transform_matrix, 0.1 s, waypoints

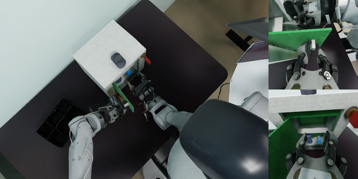R 452 -61 229, 99 -10 -8, -10 -100 -2, 59. L 382 56 210, -17 -85 -50, -98 20 0, 12. Camera 253 126 1334, 14 -13 -98, -70 -71 0
right matrix: 0.078 -0.098 0.992 0.452 -0.028 -0.995 -0.096 -0.061 0.997 -0.021 -0.081 0.229; gripper: 0.059
left matrix: -0.096 -0.981 -0.170 0.382 -0.491 0.195 -0.849 0.056 0.866 0.002 -0.500 0.210; gripper: 0.012

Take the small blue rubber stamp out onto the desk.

right matrix: 0.074 -0.095 0.993 0.446 -0.012 -0.996 -0.094 -0.068 0.997 -0.005 -0.074 0.183; gripper: 0.060
left matrix: -0.096 -0.981 -0.166 0.382 -0.496 0.192 -0.847 0.056 0.863 0.000 -0.505 0.210; gripper: 0.000
